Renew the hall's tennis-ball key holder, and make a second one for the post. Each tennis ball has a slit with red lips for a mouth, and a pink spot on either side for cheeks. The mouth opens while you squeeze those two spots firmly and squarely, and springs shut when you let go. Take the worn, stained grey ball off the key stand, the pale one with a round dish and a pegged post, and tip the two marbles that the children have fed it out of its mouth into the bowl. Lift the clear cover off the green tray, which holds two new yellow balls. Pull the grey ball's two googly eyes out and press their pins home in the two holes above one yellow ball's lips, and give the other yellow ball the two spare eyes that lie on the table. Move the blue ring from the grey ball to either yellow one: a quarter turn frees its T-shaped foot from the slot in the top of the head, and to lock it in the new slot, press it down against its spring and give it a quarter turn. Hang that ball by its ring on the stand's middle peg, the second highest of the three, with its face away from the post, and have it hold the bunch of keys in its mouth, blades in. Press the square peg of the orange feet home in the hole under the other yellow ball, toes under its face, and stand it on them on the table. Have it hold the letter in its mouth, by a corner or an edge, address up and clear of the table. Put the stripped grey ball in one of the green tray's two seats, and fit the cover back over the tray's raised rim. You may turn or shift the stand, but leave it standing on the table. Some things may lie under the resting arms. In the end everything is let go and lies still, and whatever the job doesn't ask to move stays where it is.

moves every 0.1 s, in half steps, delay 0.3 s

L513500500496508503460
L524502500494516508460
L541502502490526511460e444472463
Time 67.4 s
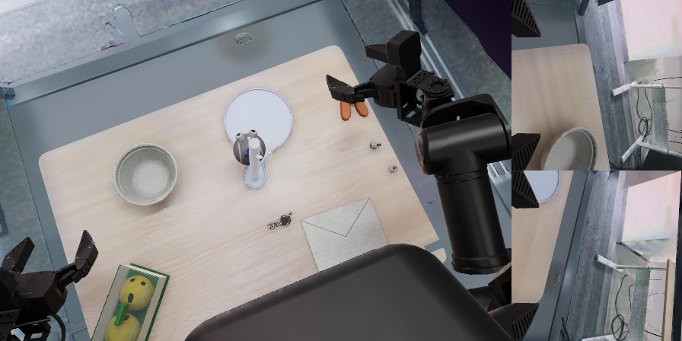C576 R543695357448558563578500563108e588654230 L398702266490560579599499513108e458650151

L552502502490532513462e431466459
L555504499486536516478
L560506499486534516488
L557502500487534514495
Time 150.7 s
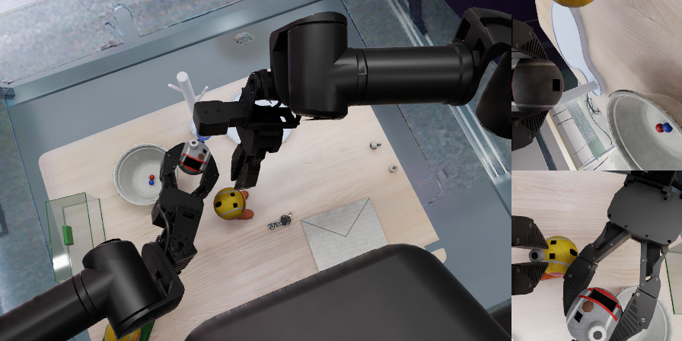C576 R489695288475588459467532589017e581616301 L465697305511548587412464531056e399630204

R497498496
R497498496
R497498496
R497498496
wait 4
R495502497501500494490
R490506498501500487490
R490504498500500491490
R494506499501500494490
R496510498501500494490
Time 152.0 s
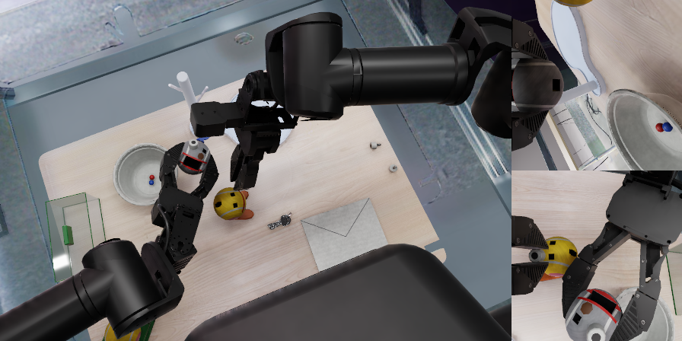C576 R488695287478589459467533589017e579616301 L465697306511548587412464531056e399630204

R494512495501498494490
R497514496
R498514495
R499512497
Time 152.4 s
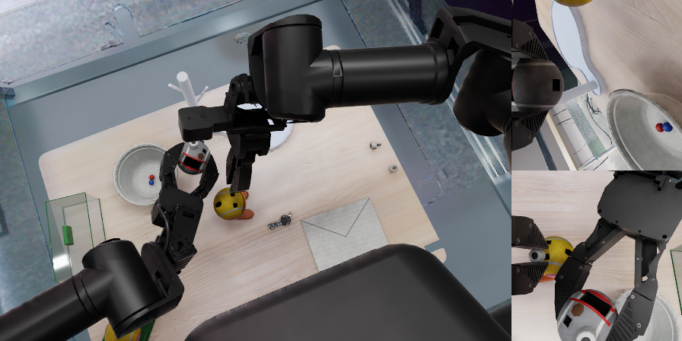C576 R486697286482590459468534588017e573616302 L465697306511548587412464531056e399630204

R500514496
R500516496e497496501
R501514494e496496503
R499512497
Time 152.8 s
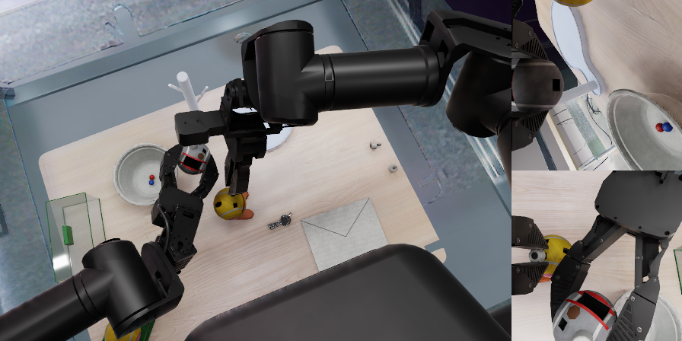C576 R485699286484590459468534588017e571617302 L465697306511548587412464531056e399630204

R497512496
R498510495
R500512496
R500512496
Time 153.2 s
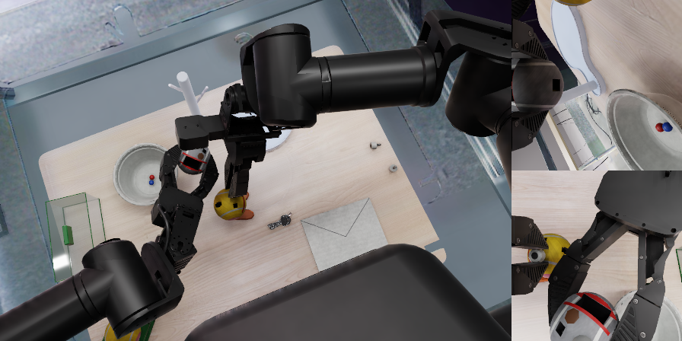C576 R485701285484590459468534588017e571616302 L465697306511548587412464531056e399630204

R502510496
R500500500
hold
hold
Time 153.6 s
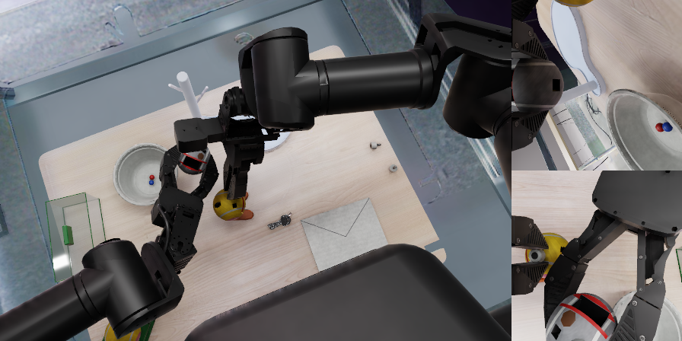C576 R484702284483590459468534588017e570617301 L465697306511548587412464531056e399630204

hold
hold
R500502500500500500518
R500502500500500500518
R500500500500500500516
R500500500500500500507
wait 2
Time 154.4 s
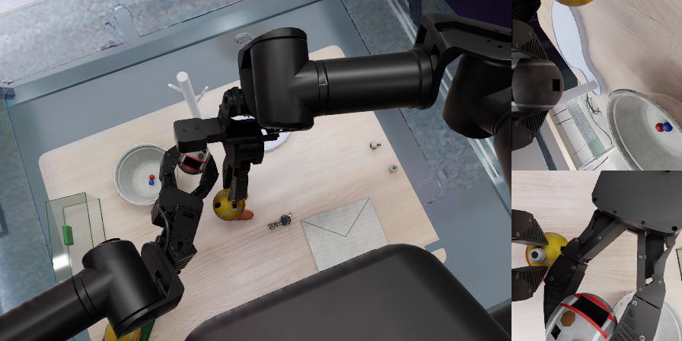C576 R484702284484590459468534588030e570617301 L465697306511548587412464531056e399630204

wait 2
R504478511
R509456519
R509452528505492504500 L500500500502504501490
R507458528507484508500 L501500498503506499490
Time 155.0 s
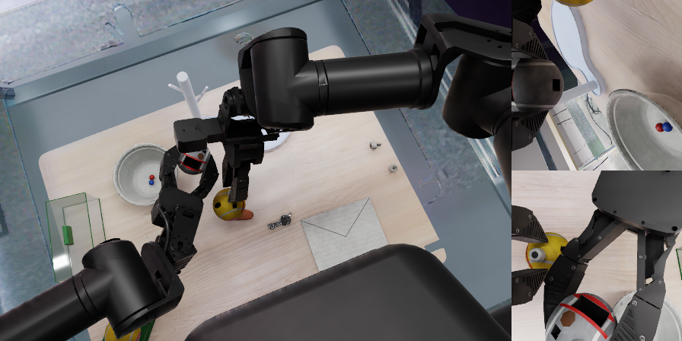C576 R485702284484590459468535588034e570616302 L465697306511548587412464531056e399630204

R508470521508474511500 L502502496503510499490
R507476519510468511500 L504504497501514498490
R510480516512466512500 L501504498501516498490
R510478516512466512500 L499502497503516499490
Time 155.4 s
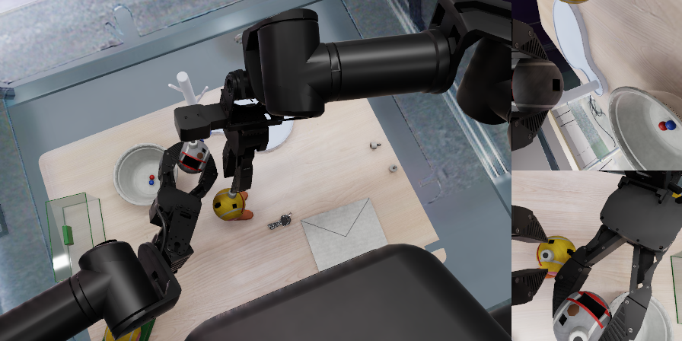C576 R486693288484590460460531586034e573610304 L465696306514547587413464533056e399629203

R511478518510466511500 L500504496503516499490
R509478518512466512500 L502504496503516499490
R509480518512468512500 L502504496503514499490
R508480515510466511500 L502504496504514497490
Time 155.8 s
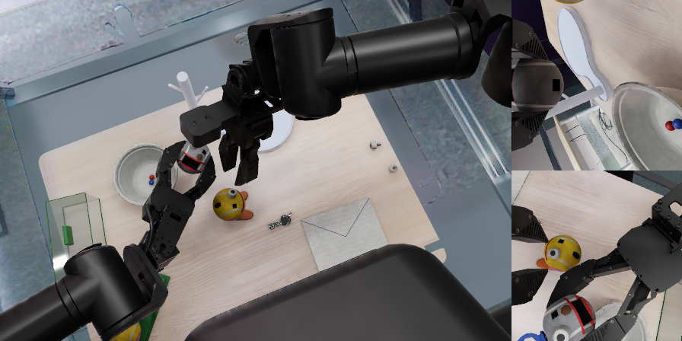C576 R487689291485592463437520575034e577604306 L465696306525545586417465543056e396626201

R506480516510466511500 L502504496504516497490
R503482517512468512500 L499504497503516499490
R501484518512468512500 L499504497503516499490
R499486517512468512500 L502504496503516499490
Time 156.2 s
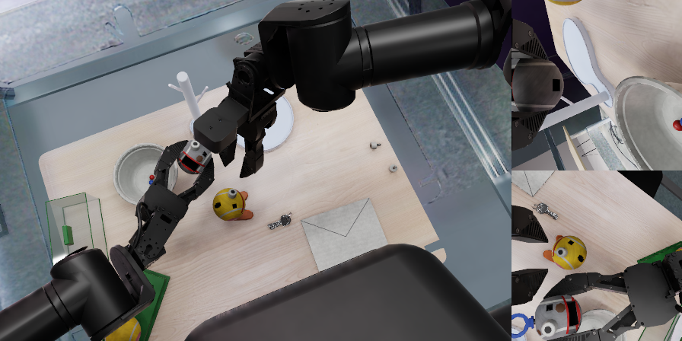C576 R488684294485593466419508558034e581599307 L466696305535542584421465551056e395624199

R495486515512468512500 L499504497503514499490
R493488515513468510500 L501502498503514499490
R489490515515468511500e498506499 L499504497501516498490
R486490511514466513500e494508499 L502504496502516496490
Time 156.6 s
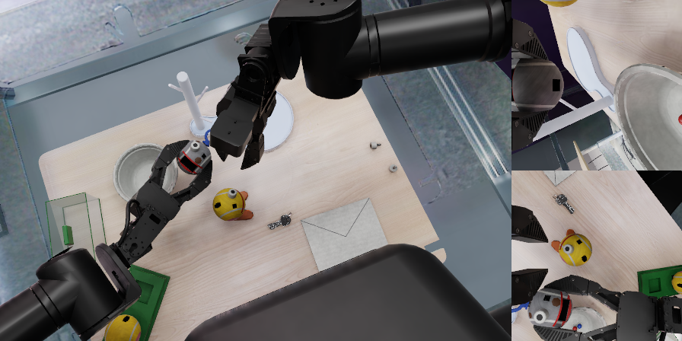C576 R487681296484594470407496537034e583597307 L467696305546540580427465559056e393622198

R481492507512466512500 L499504497503514499490
R480494510512468512500 L502506496503516499490
R477494511514468513500 L504502497504516497490
R476496513515468511500 L501504498504516497490
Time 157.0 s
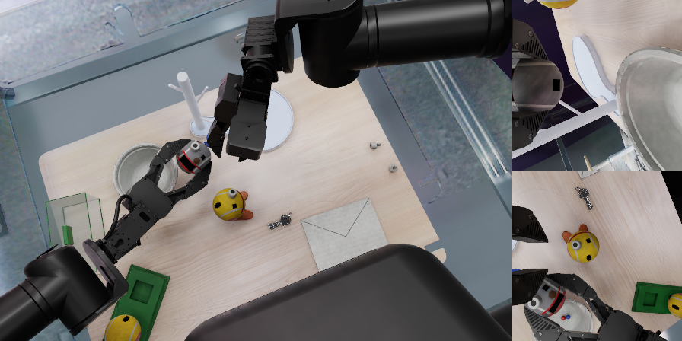C576 R485679299482595476402485512034e582597307 L467696305555537575434465566056e393621198

R473498510515468511500 L504504497503516499490
R470498508514468513500 L503504499503516499490
R472498509514466513500 L505502498504516497490
R474498508513470510500 L503504499503514499490
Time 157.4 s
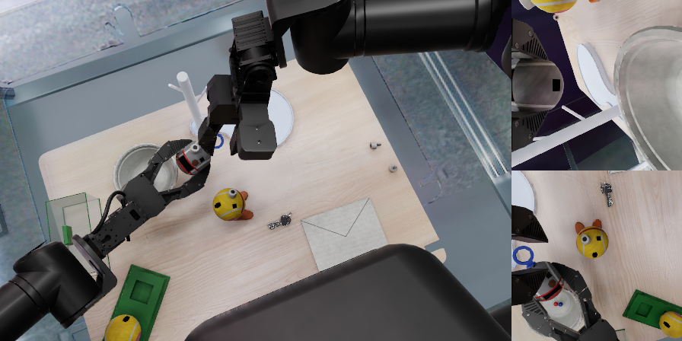C576 R480678301479596481404476487034e578596308 L467697305564535569442464573056e393622199

R483498508508482506500 L501504498503510499490
R487498505506484505500e487508500 L503502499503508499490
R487498505508484506500e487508499 L505504498501508498490
R484498501507484508500 L505502498501508498490
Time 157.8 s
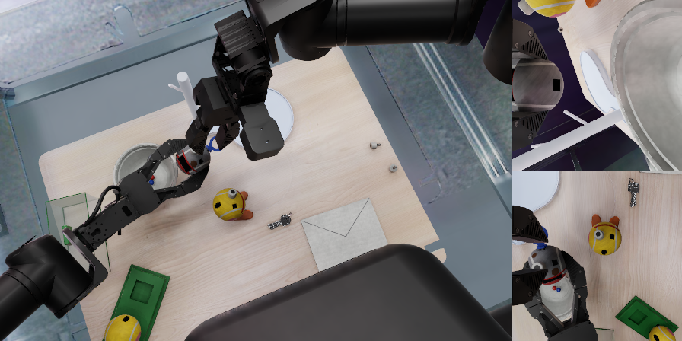C576 R475677302475596484411471464034e572596309 L467697304571533562449463578056e394623201

R488500501505488504500 L503500499501506498490
R488498503505488504500 L502500501500506500490
R484496506506484507500 L504500500501508498490
R489496506505488504500 L504498502503506499490
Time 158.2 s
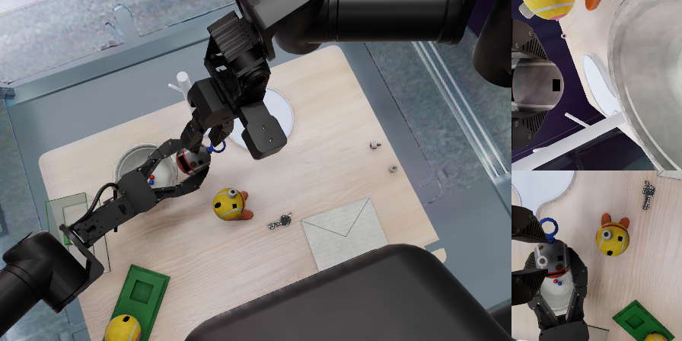C576 R472677303473595486417470453034e570596309 L468697304575531559453463580056e395623203

R494498504
L504500500
L506498501
L504498500
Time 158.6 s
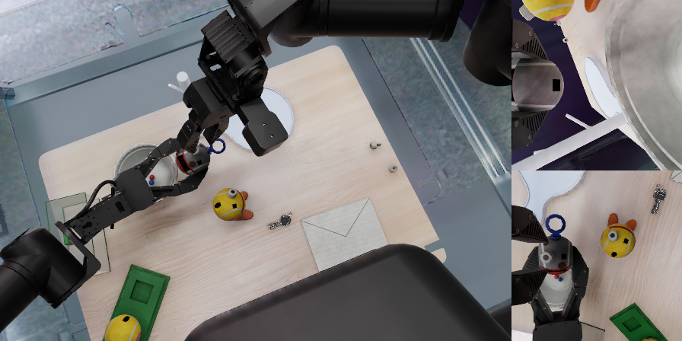C576 R470677303471595487422469446034e567596309 L468697304577531556456462582056e395624204

L504498500
L504498500
L504498500
L504498500
R496514498503502499500
R493526497504502497500
R495530491501502494500
R498528495501502494500
R499518497
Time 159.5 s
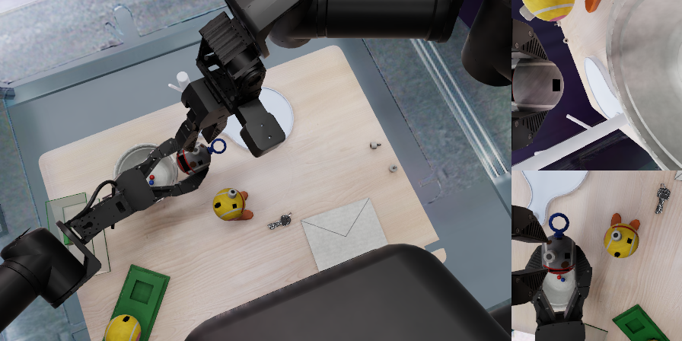C576 R469678304471595488422470446034e566596309 L468697304577531556456462582056e396624204

R502516496
R501516498
R499520497
R497520496
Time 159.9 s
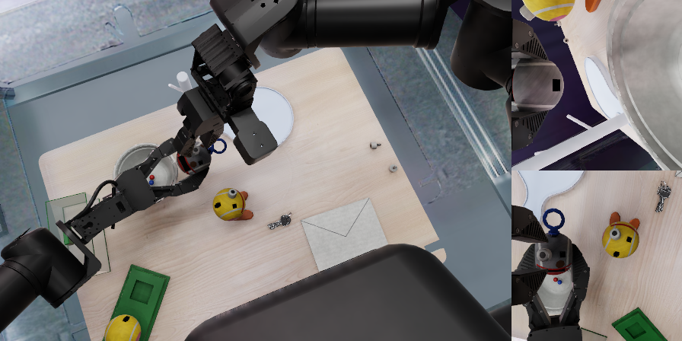C576 R468682303473596489421472446034e564598308 L468697304577531556456462582056e396624204

R499520497
R501514498
R503508499501502498467
R503504499501502498467
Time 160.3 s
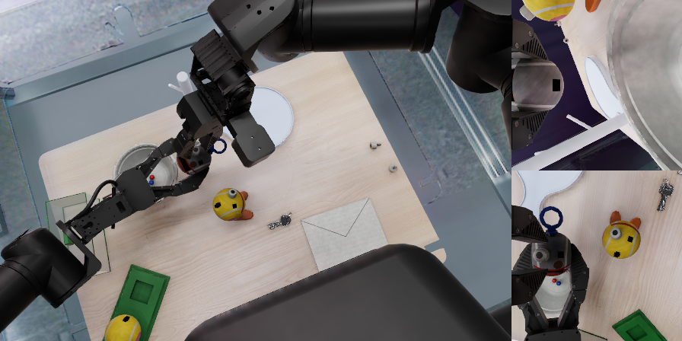C576 R467685303473596489421472446034e563599308 L468697304577531556456462582056e396624204

R504504497500500500476
R504504497498500499484
R504504497498500499484
R504504497498500499484
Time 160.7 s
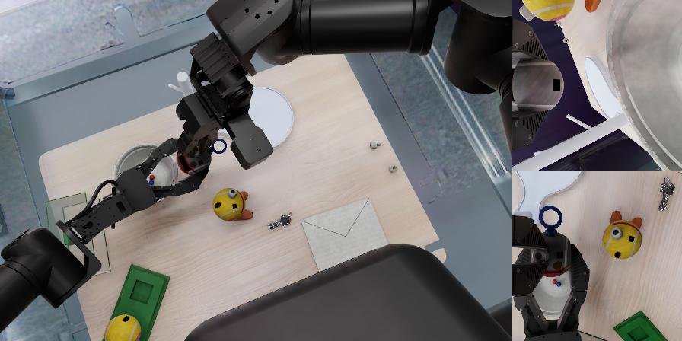C576 R467686303474596490420473446018e562600308 L468697304577531556456462582056e396624204

R504504497
R504504497
R504504497
R504504497
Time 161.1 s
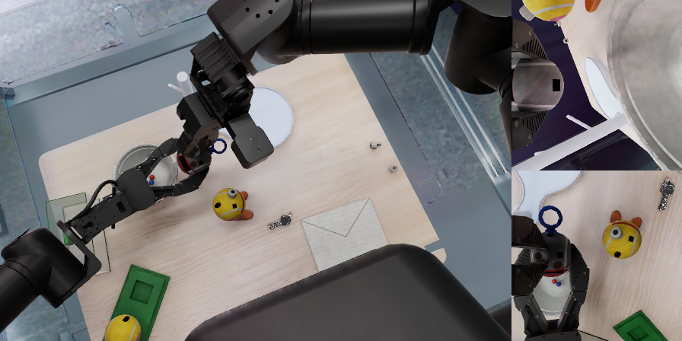C576 R467686303473596490420472446018e563600308 L468697304577531556456462582056e396624204

R504504497
R503504499
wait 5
R504488500
R508474502
R511464501503498499490 L496502503
R511462501504496502490 L492506503
R512478492507490503490 L490506502
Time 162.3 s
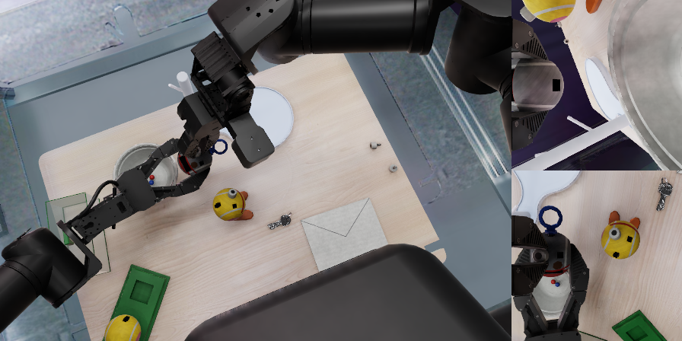C576 R468685303474596489420472447018e563599308 L469697304578530555457462582056e396624204

R514494489512488503490
R517502477518480504490
R522508471521474503490
R526512463521472503490
